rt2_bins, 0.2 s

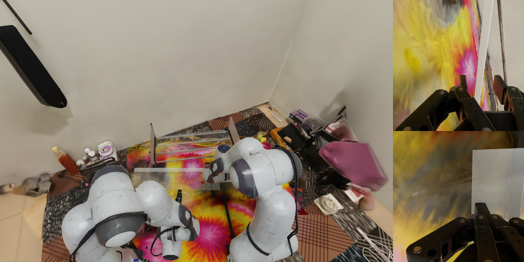R 435 -217 20, 0 0 -100, -1 100 0, 1. L 319 29 79, 94 -7 -34, 32 -21 92, 40. Camera -114 -43 1131, 66 -4 -75, -5 -100 1

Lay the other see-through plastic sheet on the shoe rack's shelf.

0 128 128 127 128 128 128 255 133 129 126 128 128 128 138
